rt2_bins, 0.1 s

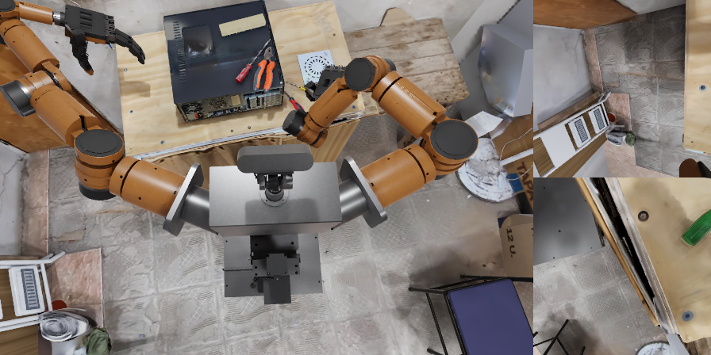R 427 -253 84, 4 -5 -100, -55 83 -7, 43, tips -96 -76 147, -98 -119 153, -75 -137 149, -38 -90 41, -19 -109 35. L 473 591 260, -51 28 -81, 61 -54 -57, 151, tips -94 47 167, -181 206 117, -158 231 115, -36 90 44, -18 109 35. Camera -262 22 1280, 27 0 -96, -4 -100 -1

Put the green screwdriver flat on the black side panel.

0 128 128 128 128 128 128 182 128 128 128 128 128 128 128 128 128 128 128 128 128 128 128 128 128 128 128 128 128 0 128 128 128 128 128 128 128 128 128 128 128 128 128 128 128
